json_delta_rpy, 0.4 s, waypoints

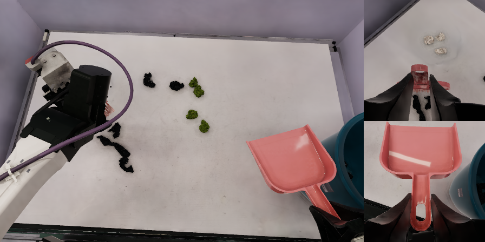R 150 -247 334, 82 26 -51, 30 -95 -1, 25. L 399 289 221, 64 62 -45, 70 -72 0, 21. Camera 147 2 763, 34 1 -94, 4 -100 1

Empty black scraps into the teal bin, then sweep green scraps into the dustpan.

{"right": {"position": {"x": 4.6, "y": 49.8, "z": -35.4}, "rotation": {"roll": -1.4, "pitch": -0.6, "yaw": 10.5}, "grip": 0.00}, "left": {"position": {"x": 0.1, "y": 0.0, "z": 0.1}, "rotation": {"roll": 0.0, "pitch": -0.1, "yaw": 0.0}, "grip": 0.00}}
